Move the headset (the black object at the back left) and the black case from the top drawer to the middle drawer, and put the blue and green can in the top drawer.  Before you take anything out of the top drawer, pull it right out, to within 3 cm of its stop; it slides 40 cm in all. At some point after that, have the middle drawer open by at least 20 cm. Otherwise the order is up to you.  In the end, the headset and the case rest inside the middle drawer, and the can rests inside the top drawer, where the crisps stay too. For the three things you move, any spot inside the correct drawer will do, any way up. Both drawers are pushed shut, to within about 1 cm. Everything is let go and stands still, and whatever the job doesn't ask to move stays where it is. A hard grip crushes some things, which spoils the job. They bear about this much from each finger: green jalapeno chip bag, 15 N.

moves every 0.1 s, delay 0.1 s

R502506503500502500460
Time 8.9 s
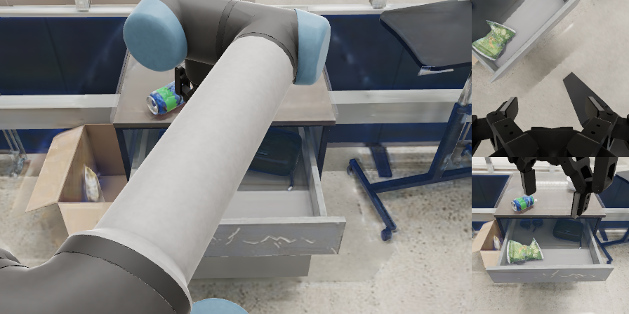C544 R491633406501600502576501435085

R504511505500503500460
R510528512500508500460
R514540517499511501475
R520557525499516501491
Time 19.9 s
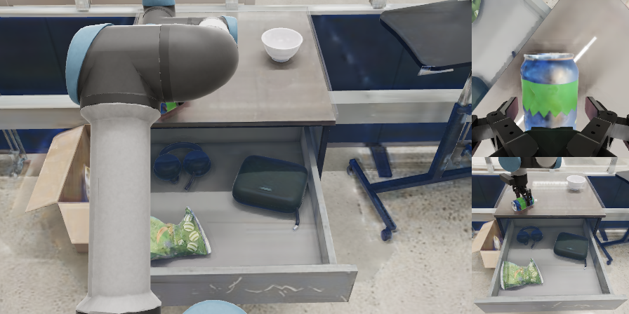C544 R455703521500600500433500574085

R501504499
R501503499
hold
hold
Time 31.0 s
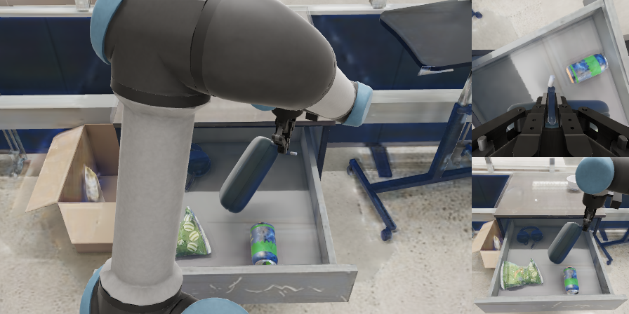C544 R529687460500600500465500406009

R496417507500497500491
R484423525
R474430534
R463441546
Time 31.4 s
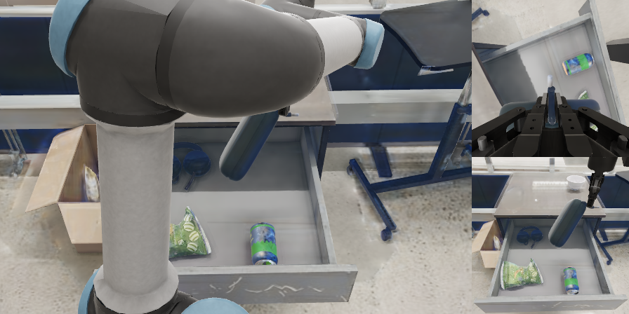C544 R524660466499600499467499405009

R460448550
R457461558502500499491
R457469562503500499491
R459484568505500499491
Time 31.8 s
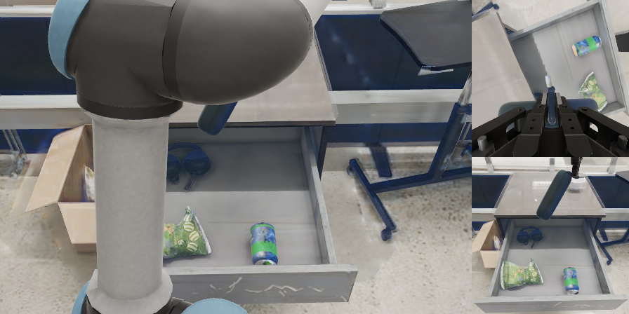C544 R509645486500600501467501405009

R461492570506500499491
R462501573508500499491
R463502573508500499491
R468504568507500499491
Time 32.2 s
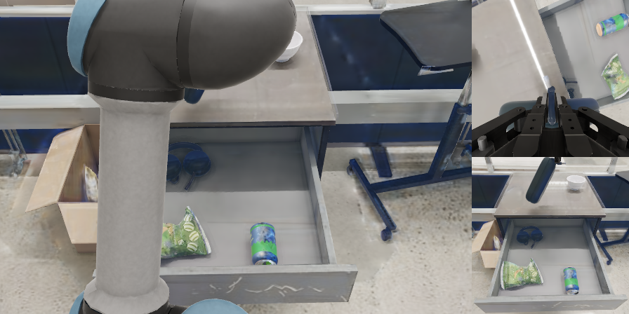C544 R496644512502600510467510406009

R472504562506500499491
R484508551504500500491
R494512544
R511514526500499501491
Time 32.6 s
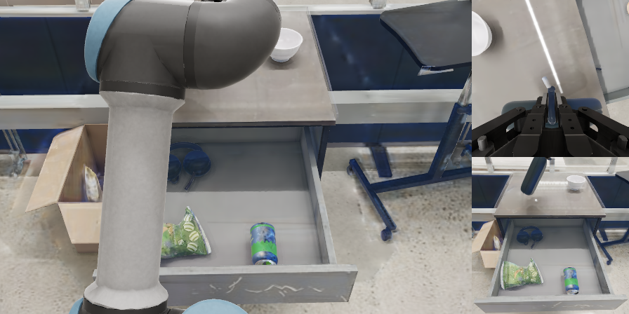C544 R489646532502599515467515407009

R521513512499499502491
R530511497499500503491
R531510493499500504491
R533510489499500504491
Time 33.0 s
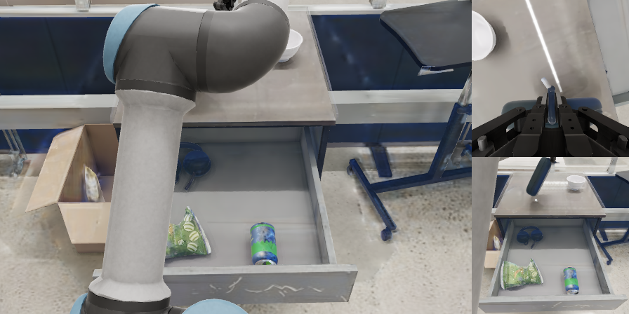C544 R498652534499599513467512406009

R534510488499499504491
R535512487499500503491
R535512488499500503491
R538517487499500504491
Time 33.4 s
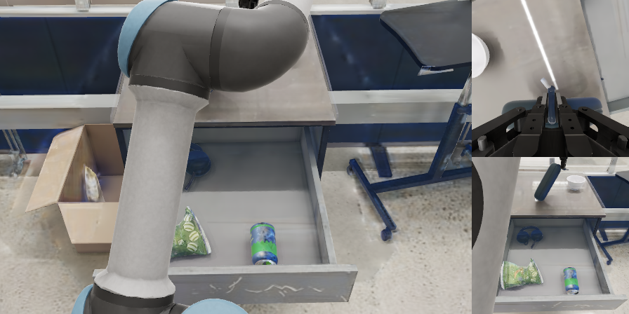C544 R510658530494599511467509406009

R542522486499500504491
R543529485499500505491
R543533485499500504491
R539538486499499505491
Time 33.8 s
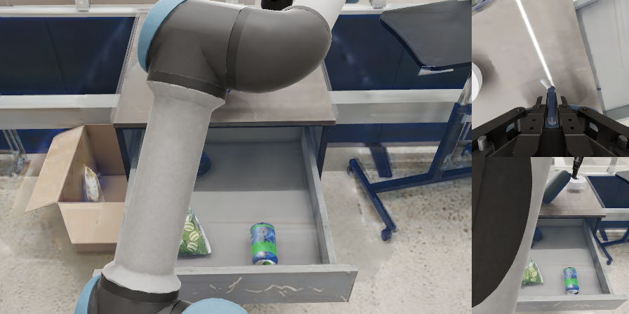C544 R525668525488599509467505406009

R537544487498499505491
R531548489498499505491
R528552490498500505491
R522553492499500504491
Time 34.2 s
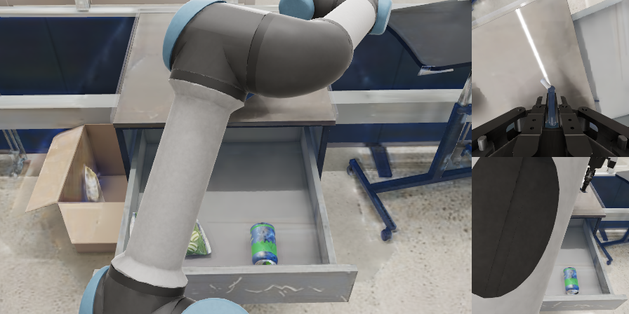C544 R537685520482598507468501405009

R518553493
R512543495
R508533496
R504521498
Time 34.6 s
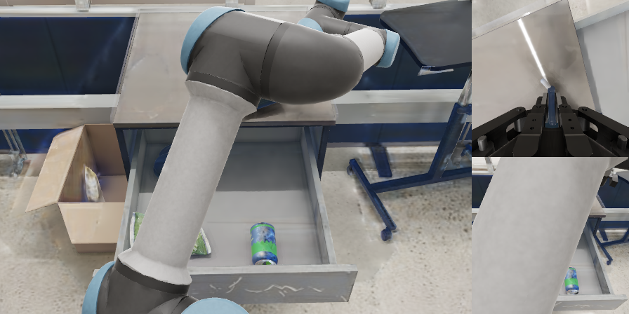C544 R543700519480598507468500405009

R502517498
R500509499
R500506499
R500504498
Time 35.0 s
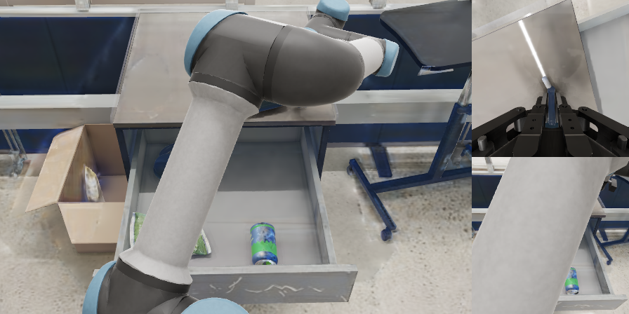C544 R543704519480598507468500405009

R500503498
R500502499
hold
R500500499499500500531
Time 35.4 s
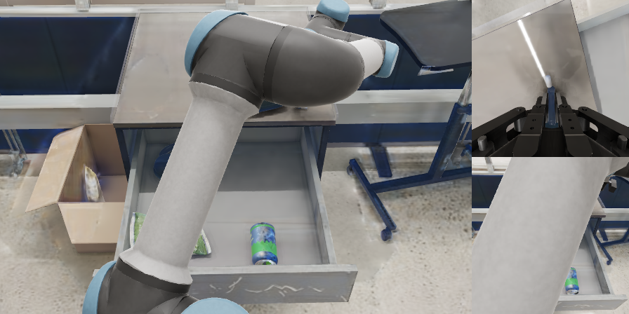C544 R543704519480598507468500405009

R500499499499500500531
R500499500500500500531
R500500501500500500519
R500500501500500500506
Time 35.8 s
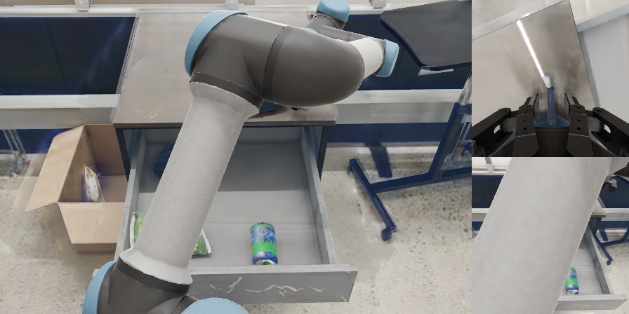C544 R543705518480598506468500405039

hold
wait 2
R501493500
R503487499
R506469498
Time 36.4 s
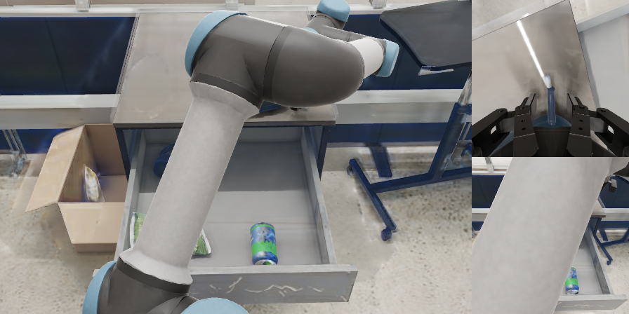C544 R543703518480598506468499405040

R509455498
R509448493
R507452487501501499500
R498467473501510499500
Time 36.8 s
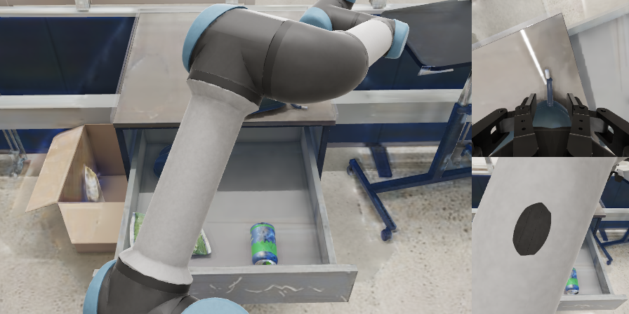C544 R546689515480598506468499405040

R491479462502518500500
R482493445502526500500
R478497436502527500500
R473502429501530500500
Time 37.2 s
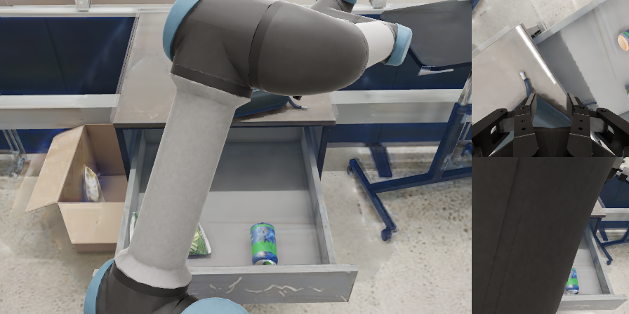C544 R540685498482598512443500418040

R473502429502530501500
R463508436502532501500
R455514444502534500500
R442522466501534500500
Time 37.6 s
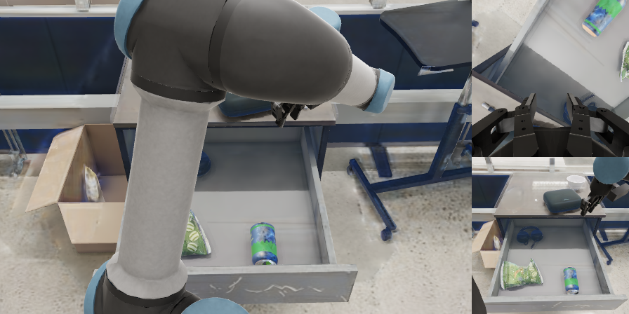C544 R527689474488597520416501446040

R436527482502532500500
R431531498502529500500
R430533500502529500500
R430534503501528501500
